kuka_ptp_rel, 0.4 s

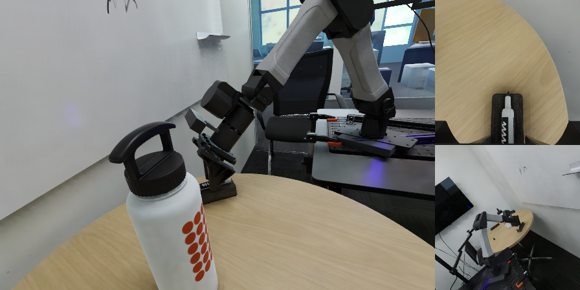R joints -20 122 77 -1 2 1, 483 -176 45, 65 -26 -71, -37 -93 0, 46. Camera 710 212 354, -50 -75 -42, -79 60 -12

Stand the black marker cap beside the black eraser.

PTP_REL {A1 0.12, A2 -4.23, A3 -0.34, A4 0.36, A5 0.07, A6 -0.07}
GRIP(45.8)
